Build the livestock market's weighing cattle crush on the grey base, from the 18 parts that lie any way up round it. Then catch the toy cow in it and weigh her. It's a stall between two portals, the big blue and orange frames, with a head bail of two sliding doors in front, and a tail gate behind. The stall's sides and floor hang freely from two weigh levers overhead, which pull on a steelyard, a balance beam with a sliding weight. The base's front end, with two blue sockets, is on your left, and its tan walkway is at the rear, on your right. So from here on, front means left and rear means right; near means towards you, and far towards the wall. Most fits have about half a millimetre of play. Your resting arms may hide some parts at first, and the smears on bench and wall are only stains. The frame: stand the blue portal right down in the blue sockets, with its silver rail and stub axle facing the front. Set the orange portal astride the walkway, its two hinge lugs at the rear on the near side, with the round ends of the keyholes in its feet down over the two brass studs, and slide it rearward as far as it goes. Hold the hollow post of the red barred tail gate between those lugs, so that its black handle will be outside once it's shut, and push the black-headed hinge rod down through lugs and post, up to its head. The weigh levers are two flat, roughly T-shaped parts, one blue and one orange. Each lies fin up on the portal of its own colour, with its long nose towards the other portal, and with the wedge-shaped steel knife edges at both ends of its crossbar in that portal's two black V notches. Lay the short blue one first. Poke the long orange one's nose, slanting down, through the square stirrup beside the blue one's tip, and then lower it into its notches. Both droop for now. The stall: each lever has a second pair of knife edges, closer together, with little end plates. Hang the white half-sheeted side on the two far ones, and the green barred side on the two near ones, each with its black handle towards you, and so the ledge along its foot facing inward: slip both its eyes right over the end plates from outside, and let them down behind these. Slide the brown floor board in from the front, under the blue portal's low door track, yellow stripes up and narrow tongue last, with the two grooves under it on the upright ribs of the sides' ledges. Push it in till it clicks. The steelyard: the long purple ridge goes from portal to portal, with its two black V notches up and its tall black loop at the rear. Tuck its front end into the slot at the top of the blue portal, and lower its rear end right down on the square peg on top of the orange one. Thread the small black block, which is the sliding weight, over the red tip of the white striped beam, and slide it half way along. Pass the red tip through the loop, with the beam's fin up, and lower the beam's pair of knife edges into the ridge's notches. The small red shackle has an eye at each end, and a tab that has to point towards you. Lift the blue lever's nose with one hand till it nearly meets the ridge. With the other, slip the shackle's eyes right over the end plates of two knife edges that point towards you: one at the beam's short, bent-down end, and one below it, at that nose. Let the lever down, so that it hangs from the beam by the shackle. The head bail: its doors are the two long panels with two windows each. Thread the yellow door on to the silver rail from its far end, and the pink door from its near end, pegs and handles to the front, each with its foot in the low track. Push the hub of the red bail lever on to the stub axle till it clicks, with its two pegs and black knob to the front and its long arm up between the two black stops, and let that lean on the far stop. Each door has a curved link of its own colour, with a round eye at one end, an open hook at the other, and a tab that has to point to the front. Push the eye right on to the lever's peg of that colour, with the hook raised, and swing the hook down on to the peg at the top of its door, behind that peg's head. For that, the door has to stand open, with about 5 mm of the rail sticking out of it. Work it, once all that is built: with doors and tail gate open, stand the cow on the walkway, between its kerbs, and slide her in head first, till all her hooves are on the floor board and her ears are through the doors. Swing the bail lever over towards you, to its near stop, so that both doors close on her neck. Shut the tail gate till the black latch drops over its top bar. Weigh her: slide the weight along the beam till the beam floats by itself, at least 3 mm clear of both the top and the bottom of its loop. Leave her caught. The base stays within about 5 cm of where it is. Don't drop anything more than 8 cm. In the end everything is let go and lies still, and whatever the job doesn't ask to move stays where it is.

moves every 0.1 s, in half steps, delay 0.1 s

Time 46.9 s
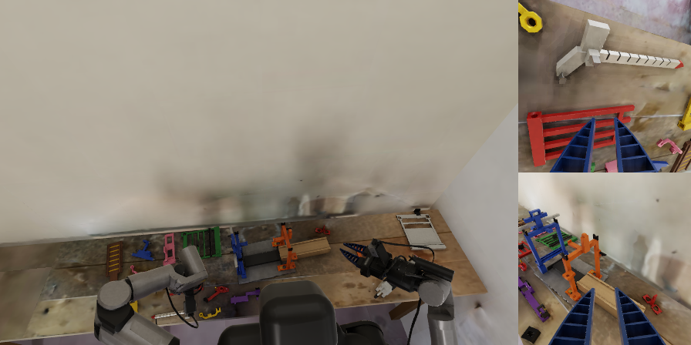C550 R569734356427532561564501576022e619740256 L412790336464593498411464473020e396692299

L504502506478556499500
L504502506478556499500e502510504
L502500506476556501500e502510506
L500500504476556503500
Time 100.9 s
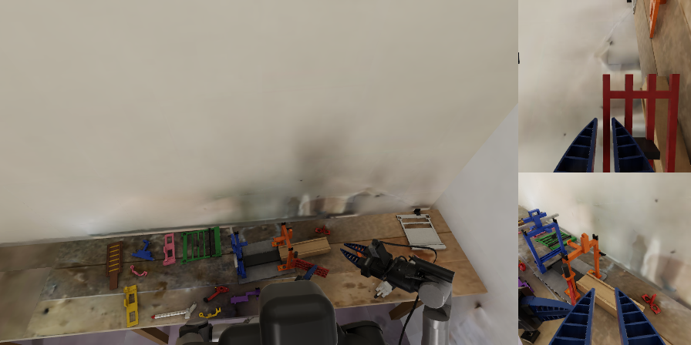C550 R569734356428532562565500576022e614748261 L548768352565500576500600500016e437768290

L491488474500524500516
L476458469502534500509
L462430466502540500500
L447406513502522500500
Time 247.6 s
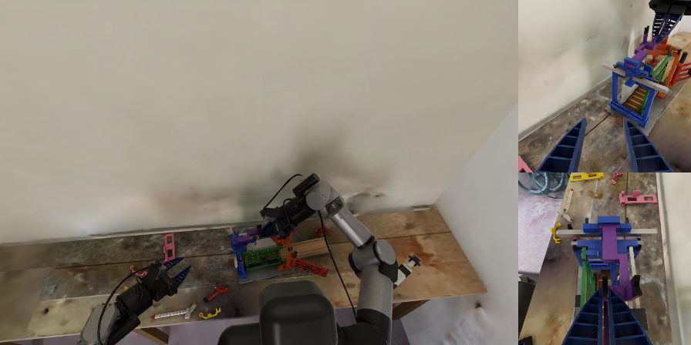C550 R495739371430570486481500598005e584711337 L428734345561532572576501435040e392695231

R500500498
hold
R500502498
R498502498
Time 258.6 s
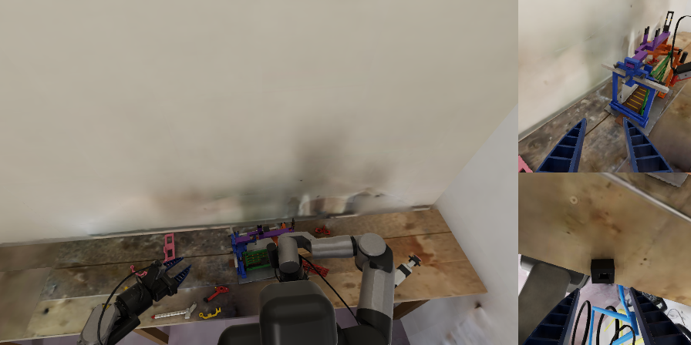C550 R527787327512597478587500549056e581707338 L428734345561532572576501435040e392695231

hold
hold
R502520490
R507538482
R511546479
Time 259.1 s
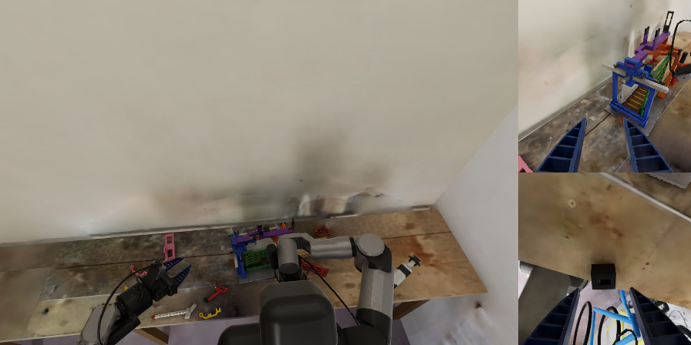C550 R527790326512597478588500548056e581709338 L428734345561532572576501435040e392695231

R509546480
R507536484
R505524488
R502512494
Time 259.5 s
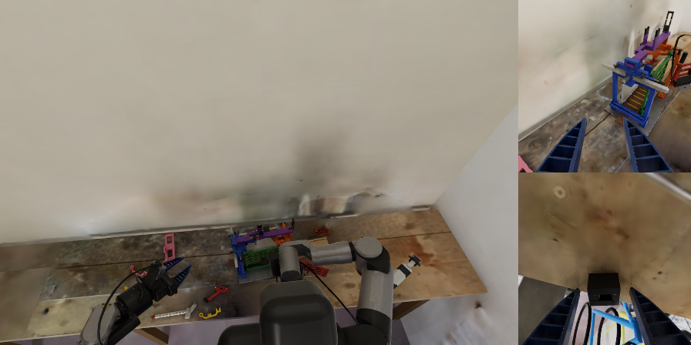C550 R529798323512597478588500548056e582713337 L428734345561532572576501435040e392695231

R500504496
hold
hold
R500500500500500500460
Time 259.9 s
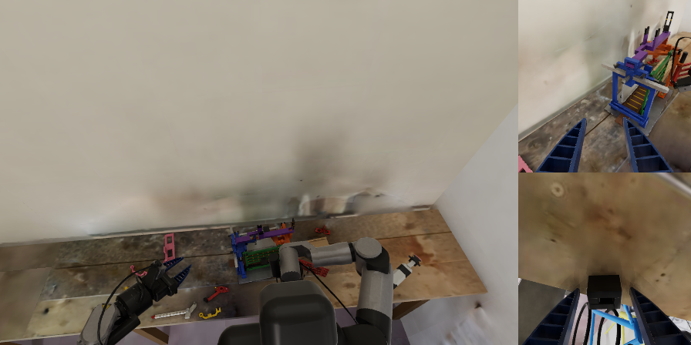C550 R529799323512597478587500548056e582714337 L428734345561532572576501435040e392695231

R500500500500500500460
R500500500500500500460
R500500500500500500468
R500500500500500500468
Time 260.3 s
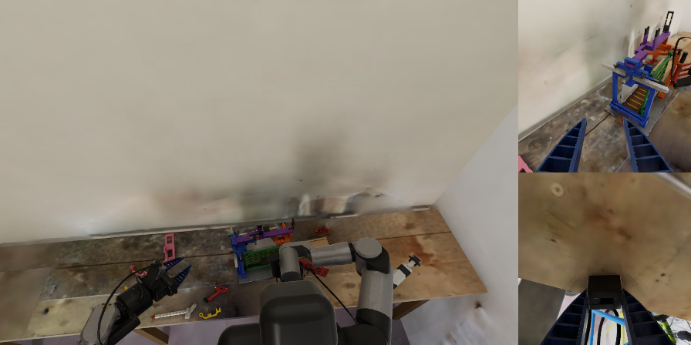C550 R529799323512597478587500548033e582713337 L428734345561532572576501435040e392695231

R500500500500500500468
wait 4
R500482500
R500462500
R502454506504482504490
R503456510508464508490
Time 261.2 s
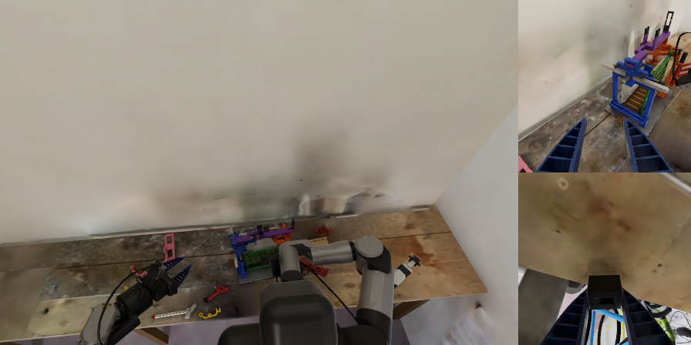C550 R529795323512597478586501551033e582711337 L428734345561532572576501435040e392695231

R507460510510448508490
R511466513511438511490
R511472515510436508490
R513474517510436506490
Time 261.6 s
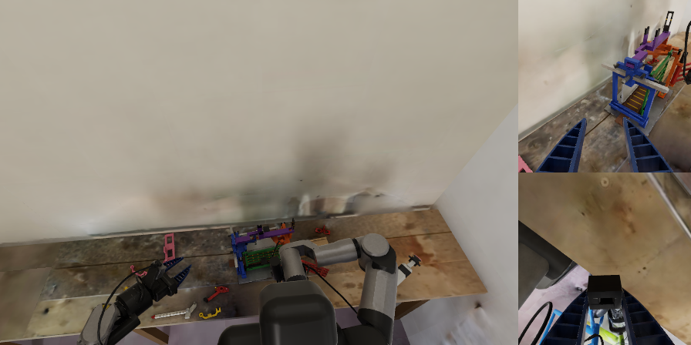C550 R531787325512599489559502581033e584706338 L428734345561532572576501435040e392695231

R509482522510436504490
R509488524508436502490
R507494524506436500490
R505500526506436498490
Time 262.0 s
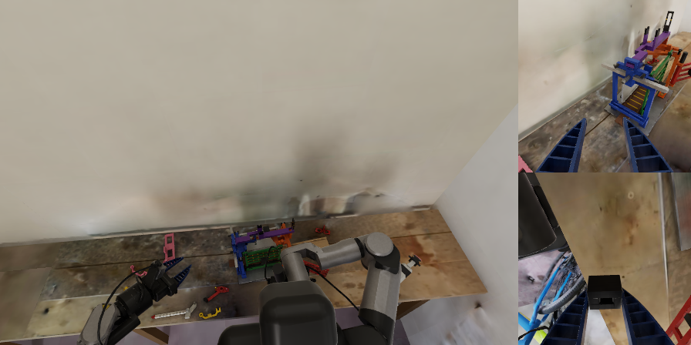C550 R532784329511599500514498599033e585703337 L428734345561532572576501435040e392695231

R501508524506436496490
R499512522506436494490
R495520524502434492490
R493524528502436492490
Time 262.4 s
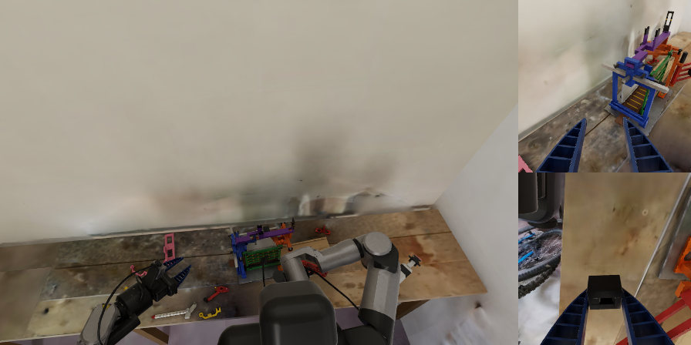C550 R532786335511599510464494593033e584702338 L428734345561532572576501435040e392695231

R494530532502440490490
R496532534501442488490
R500532544498460492490
R503530552500476494490
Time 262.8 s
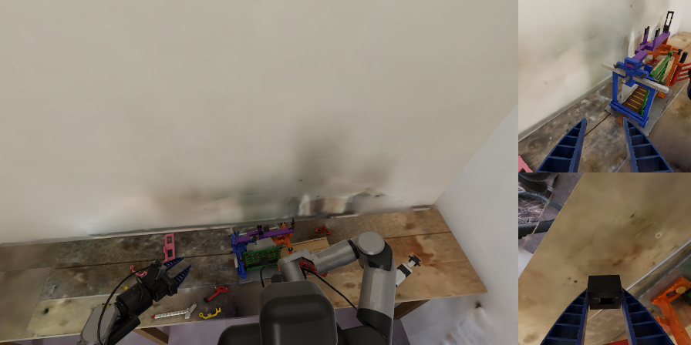C550 R530792341512598516427498568033e581704338 L428734345561532572576501435040e392695231

R504518534500492496490
R504506508
hold
hold
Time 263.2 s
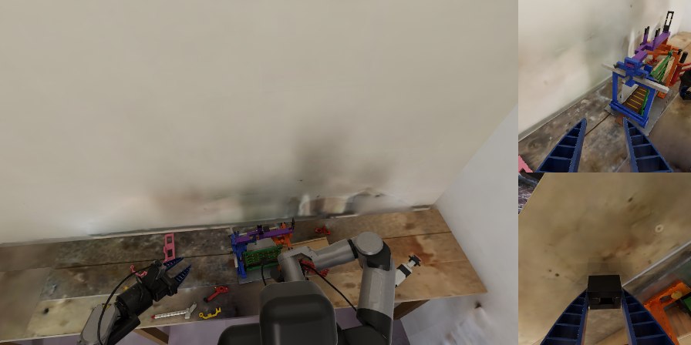C550 R531796347513598517422499563033e581705338 L428734345561532572576501435040e392695231

hold
R500502500
R500506500
R502508502
R500508502
R500506502
R500508502502500502490
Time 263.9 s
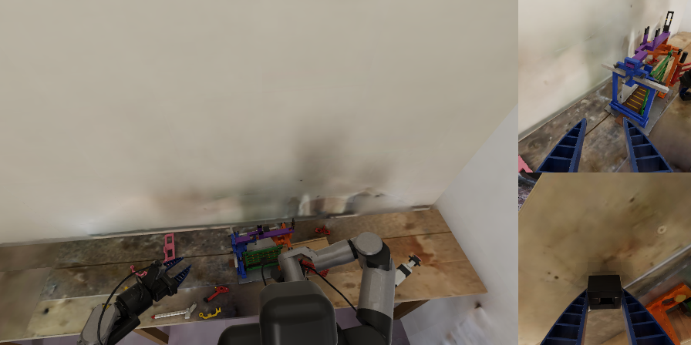C550 R531797347513598517423499563033e581706338 L428734345561532572576501435040e392695231

R500508502
R502508498
R502508500
R500508500
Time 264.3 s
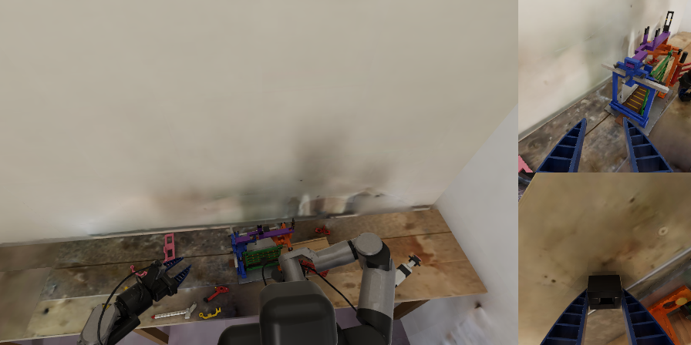C550 R531798347512598517423498563033e581706338 L428734345561532572576501435040e392695231

R500506500
R500508500
R500500500
hold
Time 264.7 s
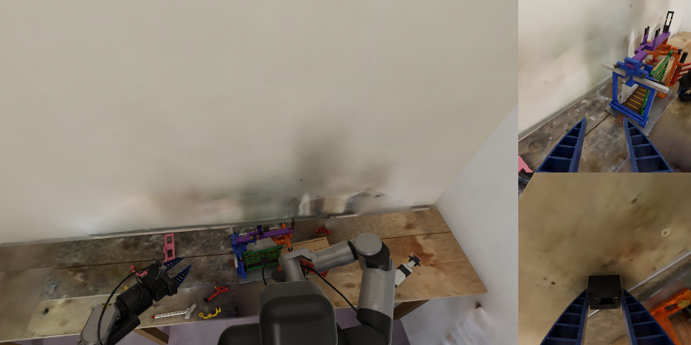C550 R531799347512598518423498563033e581707338 L428734345561532572576501435040e392695231

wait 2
R500498500500500500514
R500500500500500500512
R500500500500500500510
hold
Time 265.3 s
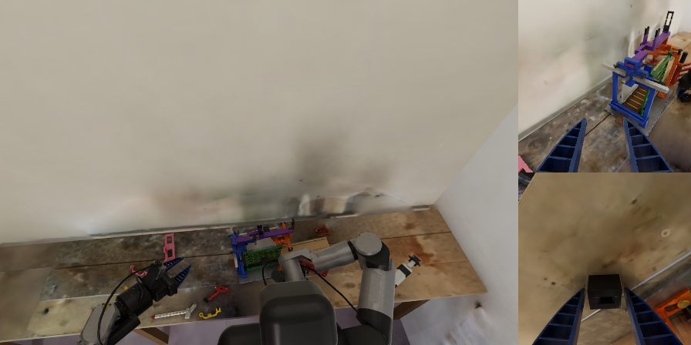C550 R531799347512598517423498563044e581707338 L428734345561532572576501435040e392695231

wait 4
R498486498
R496474496
R494458496
R494450494
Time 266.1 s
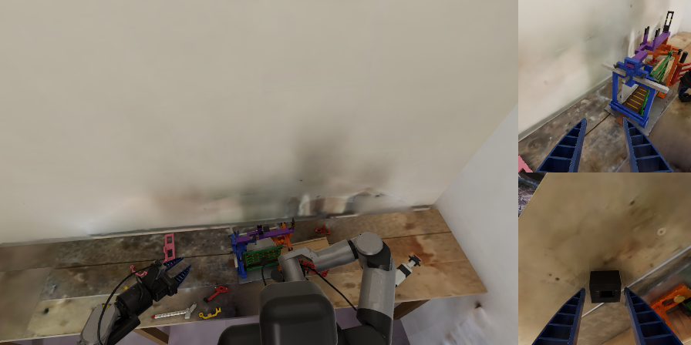C550 R531796346512598517423499563044e581705338 L428734345561532572576501435040e392695231

R494468498
R496490502
hold
hold
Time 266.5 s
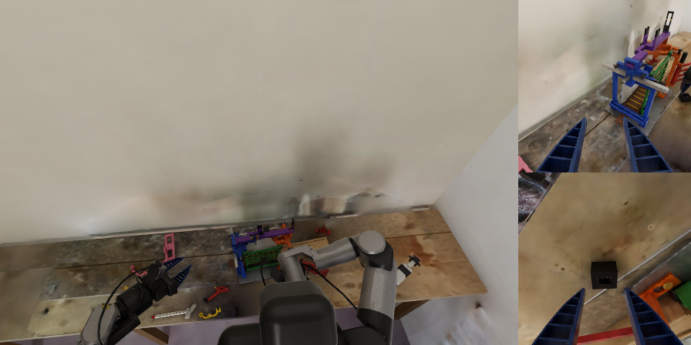C550 R530791345512598517423498563044e582702338 L428734345561532572576501435040e392695231

R489492479494502510500 L497490512506494500500
R478486461487504517500 L495482522512490503500
R468466450478510531500 L494468536522486503500
R463450444472514545500 L492458548528480503500
R474434469474518549500 L491454552528476501500
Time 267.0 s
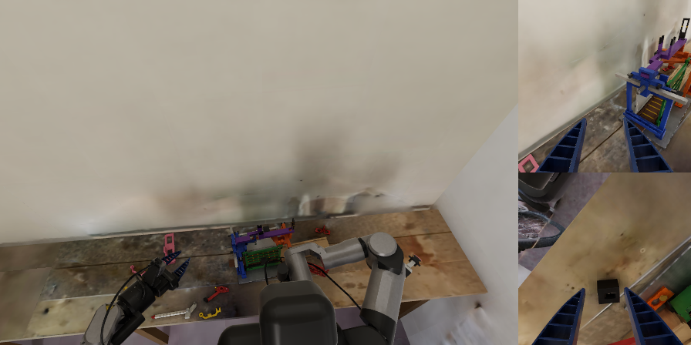C550 R525786336495600504427494568044e590700335 L426730352554525581581510443040e392698231

R489426487472522547500 L493452552528476501500
R502428508476524543500 L489458552526476501500
R509434522480524537500e578500432 L486462549524474499500
R515444525485522529500e559506443 L477476551518472497500
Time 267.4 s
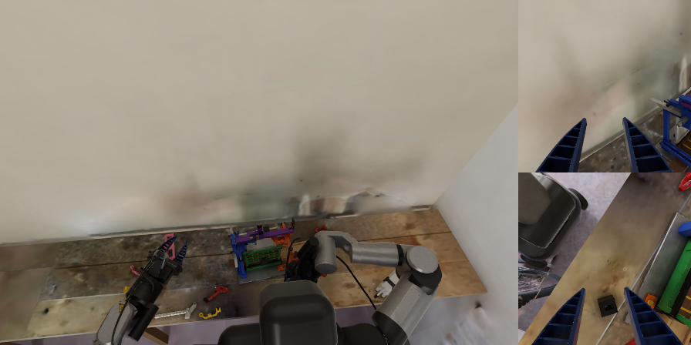C550 R522771333462592487440486579044e609697323 L423721363536509593590521463040e391707233

R515454527487520525500 L473488553514474495500
R515466521491514520500 L471506551508474494500
R513476519493512514500 L472520549504472492500
R511482515494510510500e515516481 L476538541496474492500
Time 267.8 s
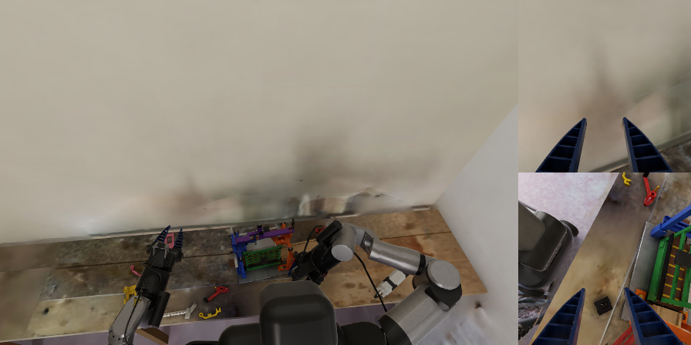C550 R524762336446583485452484586044e618697313 L416720374515500599597520485040e388716240

R509484514496508508500e513534485 L482548535490476492500e487504553
R507484512496508510500 L485562527484476491500e485490555
R507484512496508510500 L489570521480476493500
R509484510496508510500 L493582514474478491500
